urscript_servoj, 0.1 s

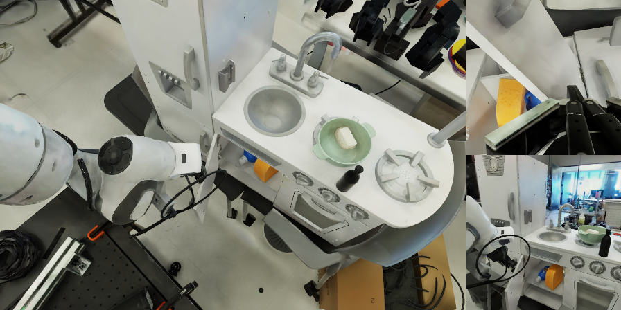R joints 21 36 -10 -134 4 196 10, 598 93 162, 46 0 -89, -2 100 -1, 0. Camera 435 -208 937, 29 30 -91, 72 -70 0
servoj([0.3679, 0.6355, -0.1712, -2.3305, 0.0636, 3.4145, 0.1809])
rq_move(254)

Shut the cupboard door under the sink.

servoj([0.1977, 0.6801, -0.1168, -2.2643, -0.0133, 3.4515, 0.1617])
rq_move(255)
